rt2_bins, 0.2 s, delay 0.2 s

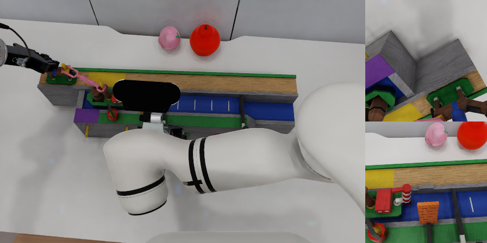R 353 99 135, 50 1 -86, 2 -100 0, 28. L 478 360 178, 44 -25 -86, 49 87 0, 25. Camera 112 40 771, 38 2 -93, 6 -100 0

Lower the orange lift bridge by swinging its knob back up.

0 123 128 134 128 128 128 135 125 130 134 128 128 128 156
